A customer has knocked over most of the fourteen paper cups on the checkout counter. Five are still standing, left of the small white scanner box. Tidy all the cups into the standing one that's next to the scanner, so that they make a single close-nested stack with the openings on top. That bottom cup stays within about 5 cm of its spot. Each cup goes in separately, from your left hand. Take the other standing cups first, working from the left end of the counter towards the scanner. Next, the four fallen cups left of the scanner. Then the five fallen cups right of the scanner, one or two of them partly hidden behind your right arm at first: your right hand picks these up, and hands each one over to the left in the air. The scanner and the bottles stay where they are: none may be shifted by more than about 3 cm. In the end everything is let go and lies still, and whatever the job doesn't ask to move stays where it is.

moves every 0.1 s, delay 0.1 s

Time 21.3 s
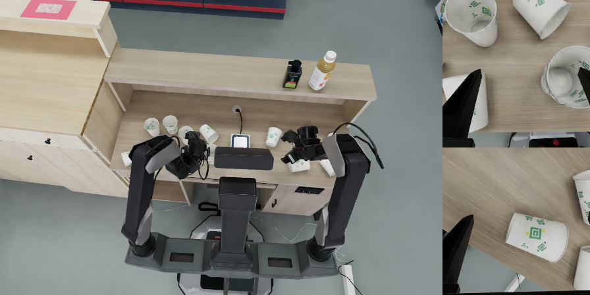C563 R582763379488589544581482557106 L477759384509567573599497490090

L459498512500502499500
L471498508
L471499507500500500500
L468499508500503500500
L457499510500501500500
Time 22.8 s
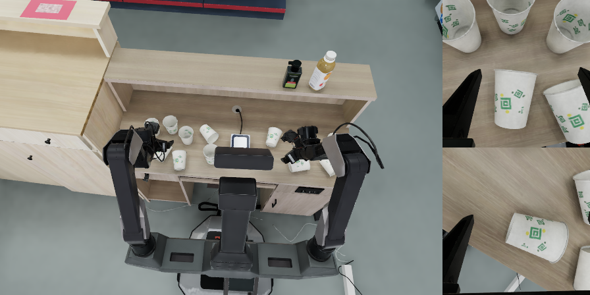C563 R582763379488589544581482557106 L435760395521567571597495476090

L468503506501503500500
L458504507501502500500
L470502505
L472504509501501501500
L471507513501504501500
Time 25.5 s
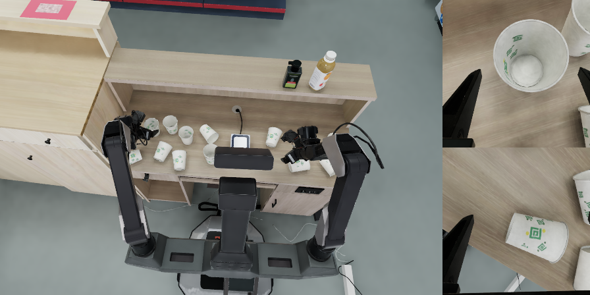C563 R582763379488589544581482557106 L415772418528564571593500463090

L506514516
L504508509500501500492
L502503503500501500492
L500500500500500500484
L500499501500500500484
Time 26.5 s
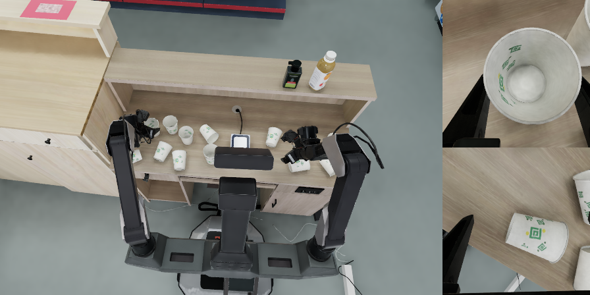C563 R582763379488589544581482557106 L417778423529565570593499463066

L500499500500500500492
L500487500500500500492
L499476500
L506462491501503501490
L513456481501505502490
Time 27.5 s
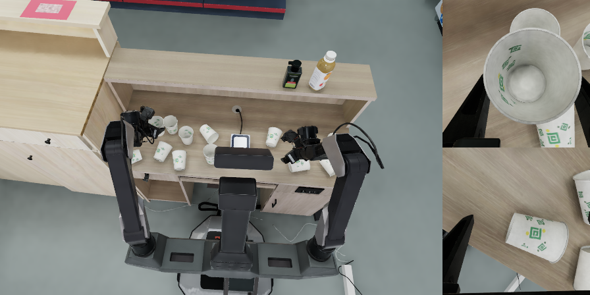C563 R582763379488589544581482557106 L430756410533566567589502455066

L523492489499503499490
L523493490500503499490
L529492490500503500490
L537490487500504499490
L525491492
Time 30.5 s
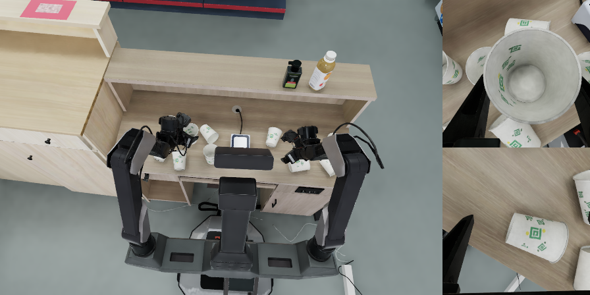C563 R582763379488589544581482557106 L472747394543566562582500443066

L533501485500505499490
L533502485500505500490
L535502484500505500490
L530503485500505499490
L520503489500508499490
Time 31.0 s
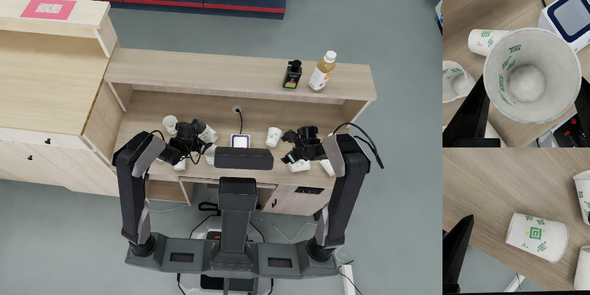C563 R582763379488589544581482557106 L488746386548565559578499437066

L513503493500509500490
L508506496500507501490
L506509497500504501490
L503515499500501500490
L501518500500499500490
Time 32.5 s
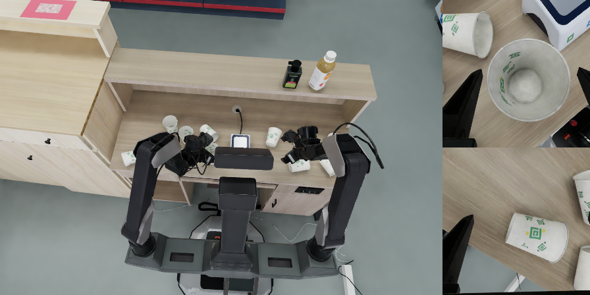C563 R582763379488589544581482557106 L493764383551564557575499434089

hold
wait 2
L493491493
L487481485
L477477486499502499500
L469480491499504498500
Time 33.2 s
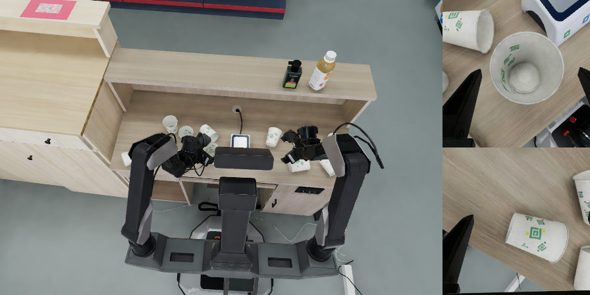C563 R582763379488589544581482557106 L490760380552564556574499433090

L470487498499502499500
L468495504499501499500
L465499508
L459503510499500500500
L460503511499500500506
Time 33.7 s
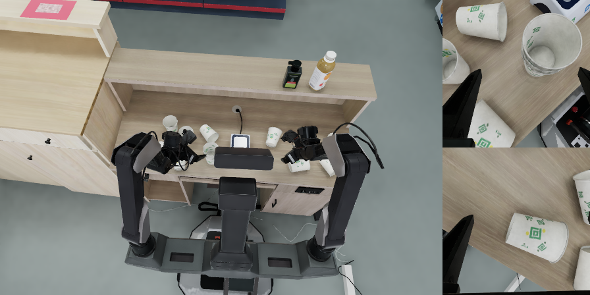C563 R582763379488589544581482557106 L476755380557563552570496428090

L460502513499499500506
L461501514
L461503514501499500500
L461504514
L461506513
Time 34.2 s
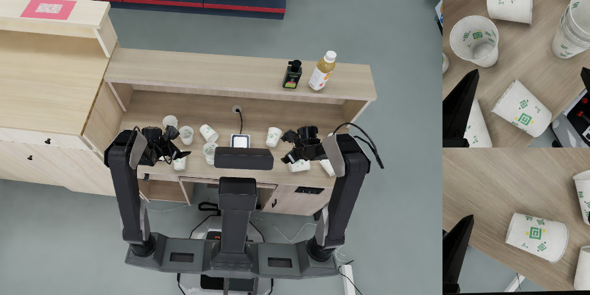C563 R582763379488589544581482557106 L459756385558563551568496427095

L461506513500499499500
L461506515
L461507515
L464508518
L466509521501499500500
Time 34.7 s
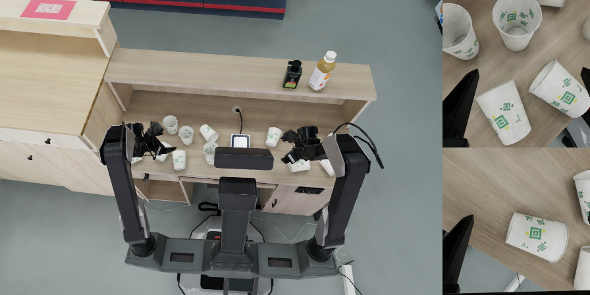C563 R582763379488589544581482557106 L442759392559563551568496427095

L468510522
L476511527500500501500
L484511533
L490510533501500501500
L494508522
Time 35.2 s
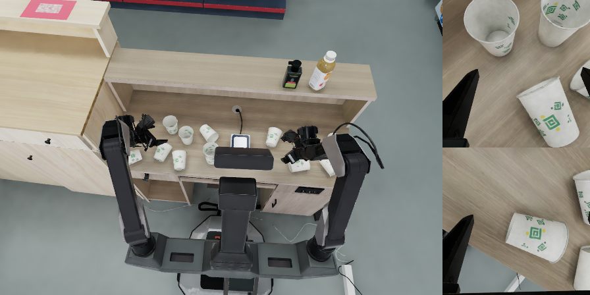C563 R582763379488589544581482557106 L432763405558563552568497427095

L498507517500501501500
L501506517
L502504517
L502505513500500501500
L501505511
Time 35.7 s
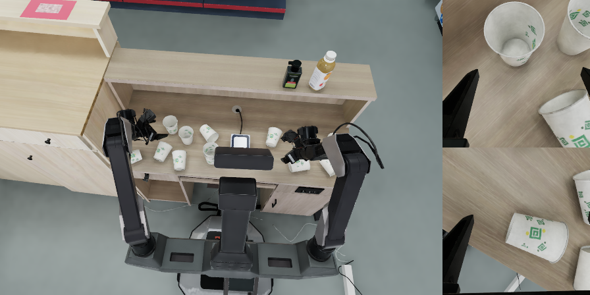C563 R582763379488589544581482557106 L431766413558563552567499426095

L501503509
L501503508
L501503508499500501500
L501504508
L501503507
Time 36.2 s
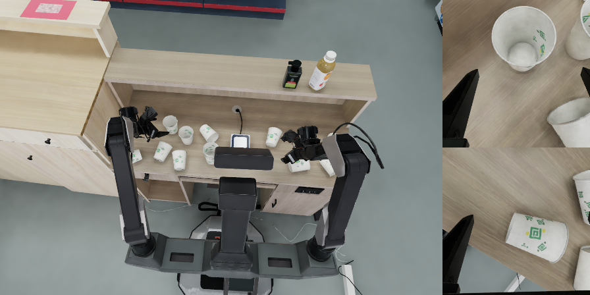C563 R582763379488589544581482557106 L432767417557564551568499426095

L500502504
L500501502
hold
hold
hold
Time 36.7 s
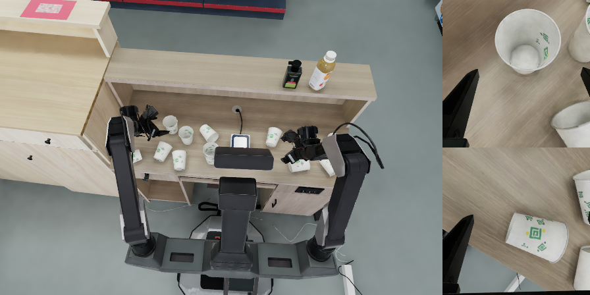C563 R582763379488589544581482557106 L432768418557564551567499426095

hold
hold
L506507506
L513513512
L518518515
L518518515
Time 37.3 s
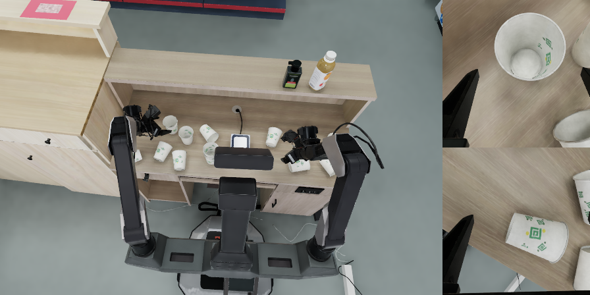C563 R582763379488589544581482557106 L435771421557565551568499427095

L514516514501501500495
L512514513501501500495
L507508508501500500484
L503502503501500500484
L500499501501500500484
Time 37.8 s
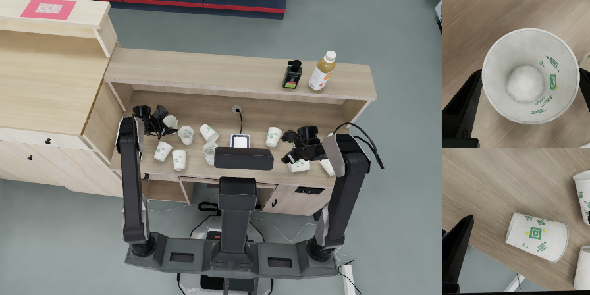C563 R582763379488589544581482557106 L441778426557565550567498426081

L499499501501500500484
L499499501500500500484
L499499500500500500484
L499498501501500500492
L499499500501500500492
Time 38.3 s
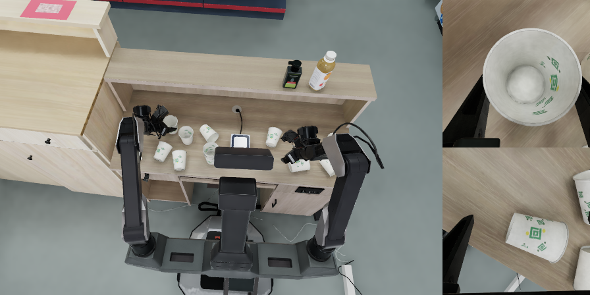C563 R582763379488589544581482557106 L441778426557565551567499426066

L499487500501500500492
L499476500
L502458498502498500490
L504448496503496500490
L514446487502497500490
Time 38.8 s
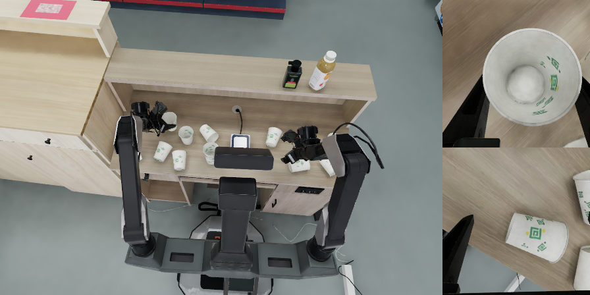C563 R582763379488589544581482557106 L441768426556564553569500427066

L522448480502498500490
L528464476
L529477475500499500490
L529485475
L519493483
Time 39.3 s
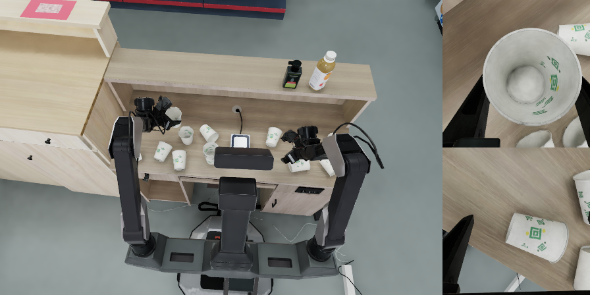C563 R582763379488589544581482557106 L451749417553563556572501431066

L519495483
L523497479
L528497475499500500490
L521497482
L516498486
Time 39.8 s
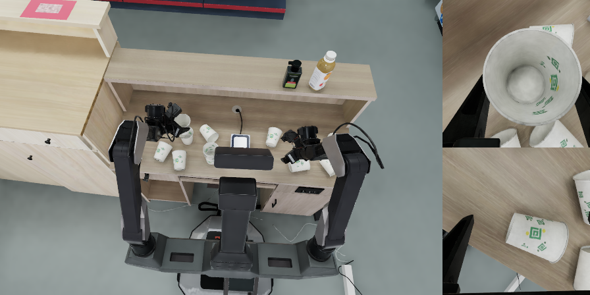C563 R582763379488589544581482557106 L462748407553564555572500431066

L514500487
L514500486
L511499489
L509499491
L507500493
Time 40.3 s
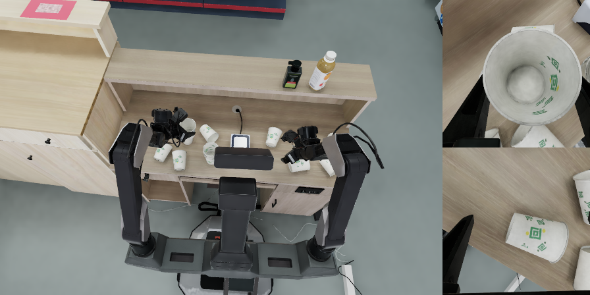C563 R582763379488589544581482557106 L468748402553565555572500431066

L506500493499500499490
L506499494
L506499494
L506499494
L503500496
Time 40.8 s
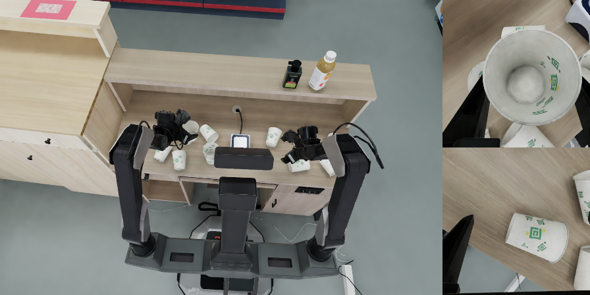C563 R582763379488589544581482557106 L471748399553565555572499431066

L501500498
hold
hold
L511493493
L522486487500499500490
L532483482
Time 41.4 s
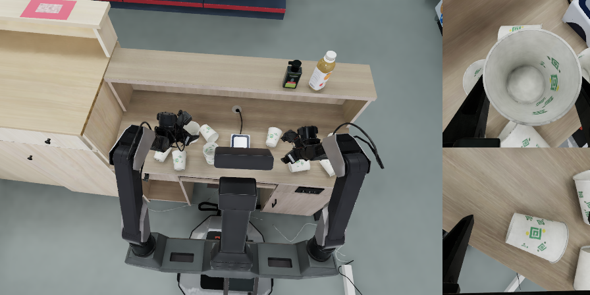C563 R582763379488589544581482557106 L473747397552565555573499432066

L533486480501500498490
L531490479
L532495478
L533498479
L524500484
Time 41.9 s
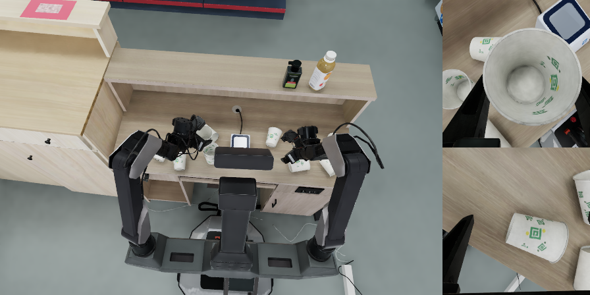C563 R582763379488589544581482557106 L487742387552564557575499433066

L514504490499504499490
L508508494499505500490
L504515497500502500490
L501521498
L500524498499498500490
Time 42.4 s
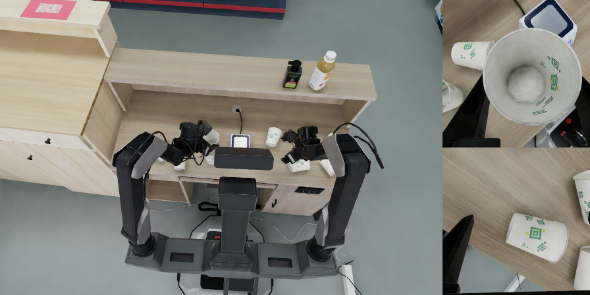C563 R582763379488589544581482557106 L493744384555563555572498431066

L499524499499497501490
L499523499499497501490
L500523498
L500522498499498500490
L499522499
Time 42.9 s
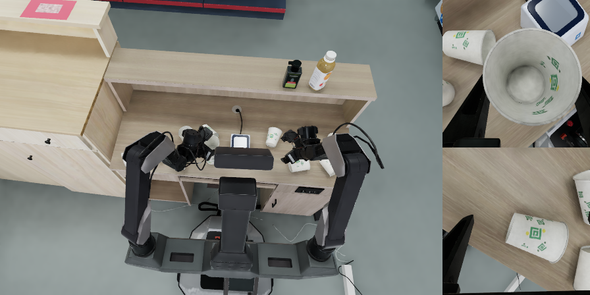C563 R582763379488589544581482557106 L493754384552563557575498434066

L499514499499499501525
L499507499499499501525
L499501500500499500517
hold
hold
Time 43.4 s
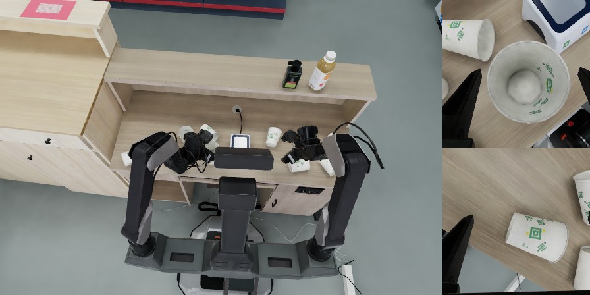C563 R582763379488589544581482557106 L493759383551564557576498435090

hold
hold
L494491492
L488481485
L478476485500501498505
L471478487500503496505
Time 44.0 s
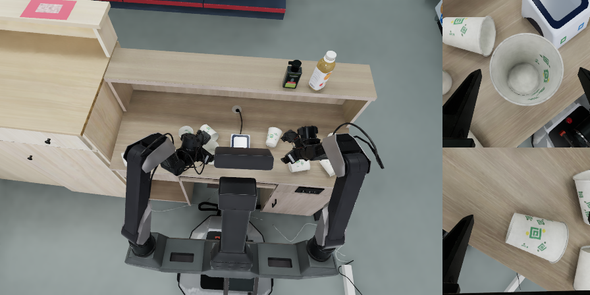C563 R582763379488589544581482557106 L490755380552564557576497435091

L473487492499502497500
L469496499
L465501505500500499500
L461505506
L461506508500498499506
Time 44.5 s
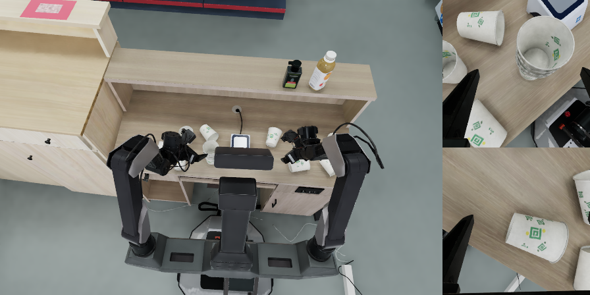C563 R582763379488589544581482557106 L477750379557561555573493432094

L461507508500498499506
L461508509
L463511511499497500500
L463513514499497500500
L465513515500497501500
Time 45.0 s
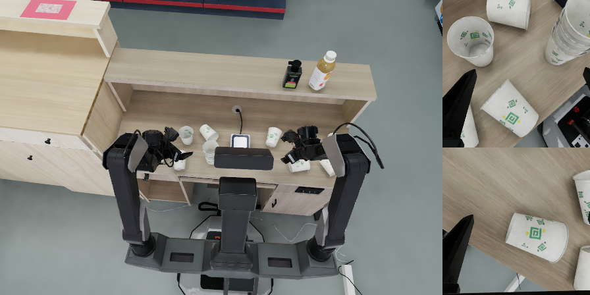C563 R582763379488589544581482557106 L460753383557560556574492433100

L475517521500495502500
L484520526500494503500
L490520526500495504500
L494512517500498502500
L500509515500498502500
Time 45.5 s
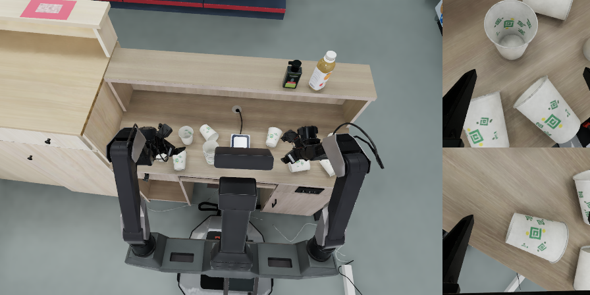C563 R582763379488589544581482557106 L452762392551563559578495438100

L503509514500497502500
L505508514
L505509511500499501500
L503506510
L504504508501499501500
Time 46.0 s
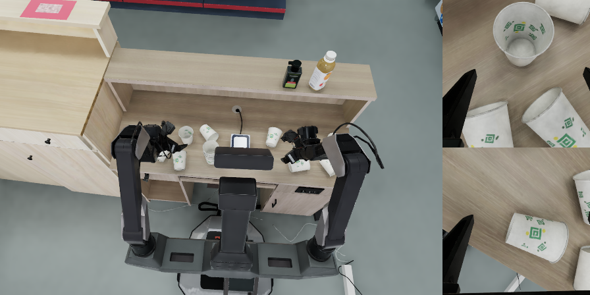C563 R582763379488589544581482557106 L453766398547564561581497441100

L503504508
L503504507500499502500
L502504508
L503503506
L501503503
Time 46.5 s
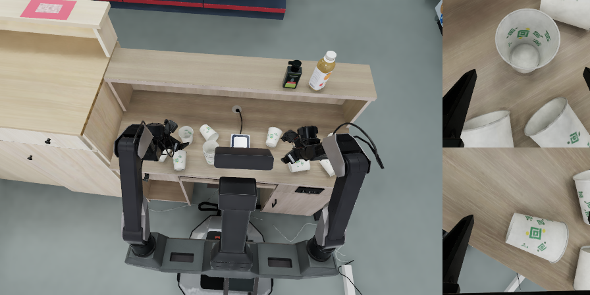C563 R582763379488589544581482557106 L454767401544564562582499443100

hold
hold
hold
L505506509
L510513515
L514518518
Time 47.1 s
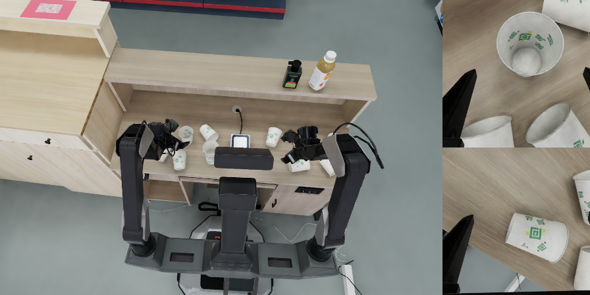C563 R582763379488589544581482557106 L455769403544564563582500443100

L513519517
L511516516500500500492
L510514514500500500492
L506509508500500500484
L502504503500500500484
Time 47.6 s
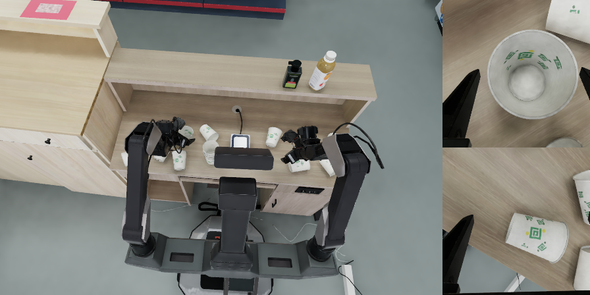C563 R582763379488589544581482557106 L461777410544565562582499443090

L500500501500500500484
L500499501501500500484
L500499501500500500484
L500500500500500500484
L500500500500500500484
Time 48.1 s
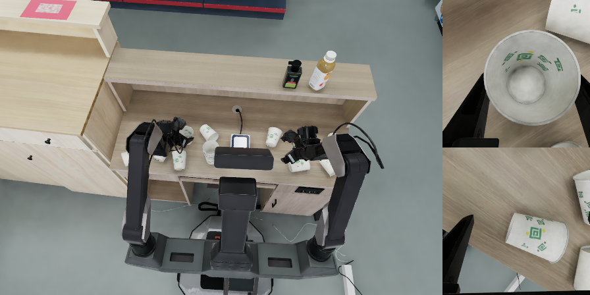C563 R582763379488589544581482557106 L461777411544565562582499443067

L500500500500500500492
L500500500500500500492
L500489500500500500492
L500479500
L503465495502499500490
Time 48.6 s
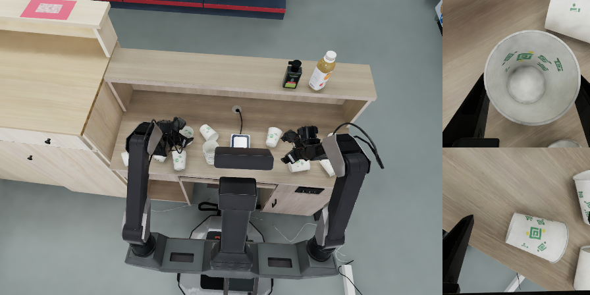C563 R582763379488589544581482557106 L461776410544566561582499443067

L507456490
L513455477
L516457470
L518461465500500499490
L518464463
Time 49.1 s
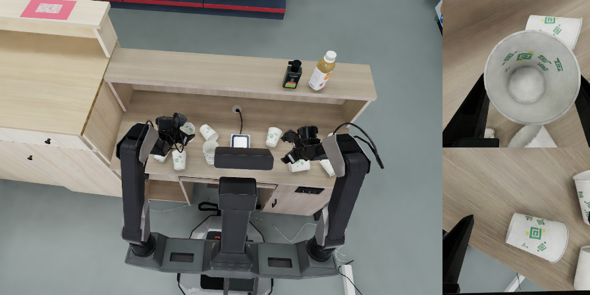C563 R582763379488589544581482557106 L465757403543564564583500444067

L516471466
L513476470500501499490
L507486482
L503496492
L500501498
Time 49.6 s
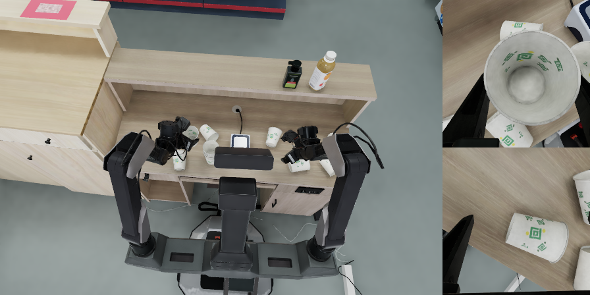C563 R582763379488589544581482557106 L471744390544562565583499444067

L500502498
L500502498
L500502498
L500502498
L500502499
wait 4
L509490497
L518478495501500500490
L530474493
L536476494503501499490
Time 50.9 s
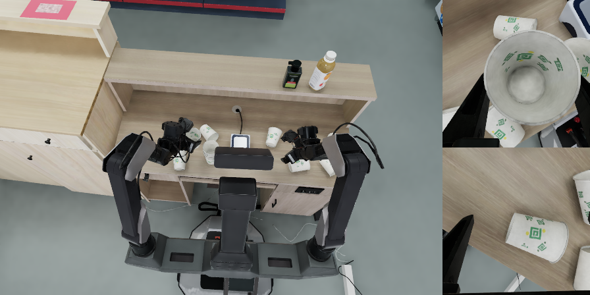C563 R582763379488589544581482557106 L475742388542564564584499445067

L536484492
L535493492500505499490
L533498492499507499490
L523506495498506500490
L513509498499505501490
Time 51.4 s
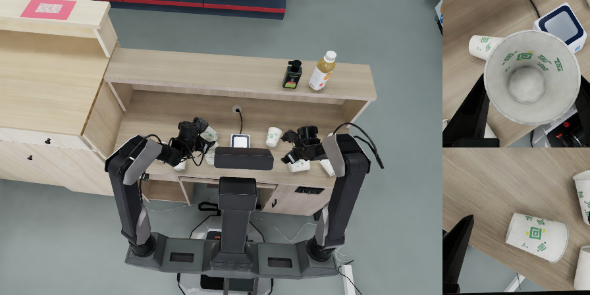C563 R582763379488589544581482557106 L490737384546564562580499441067

L505515500500501501490
L503518500500498500490
L501522499
L500524498499498500490
L499523499500497500490
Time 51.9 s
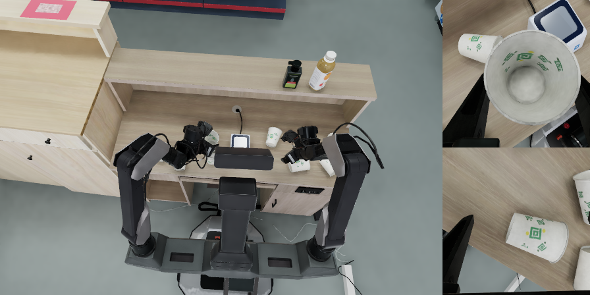C563 R582763379488589544581482557106 L493744384546563562580499441067

L498523499500497501490
L499522499499497501490
L499521499
L500512499500499500524
L499505499500499500524
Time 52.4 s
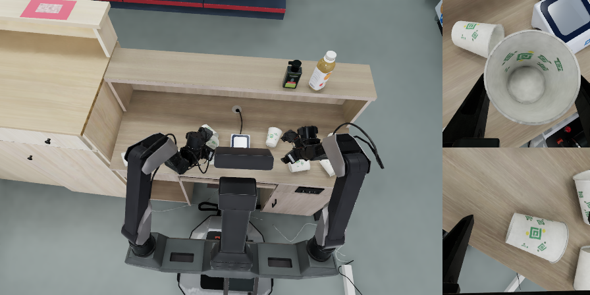C563 R582763379488589544581482557106 L492754384543564563583499444070

L499500500500499500516
hold
hold
hold
hold
L495488491
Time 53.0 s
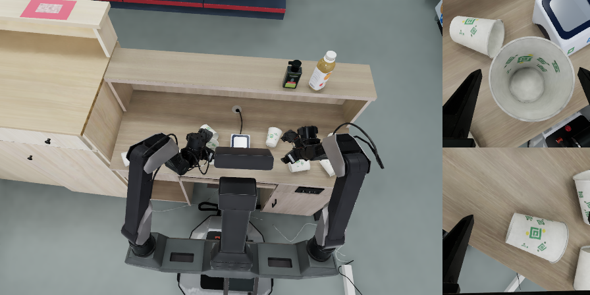C563 R582763379488589544581482557106 L492755383543564564583499445089

L489478482
L486476482494498499500
L486481486488495500500
L480488496485493501500
L475491506485492500500
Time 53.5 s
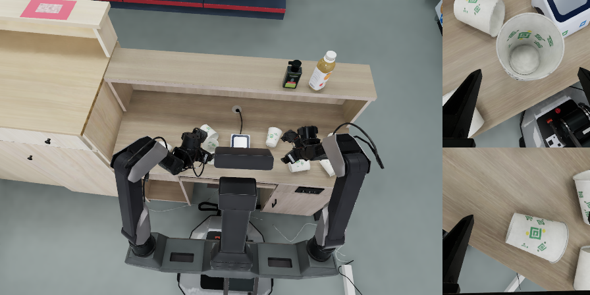C563 R582763379488589544581482557106 L486749376539573557586494449089

L468496512484491501500
L465498513483490501500
L464501514484489502500
L463504514484489503500
L465513513483490503500
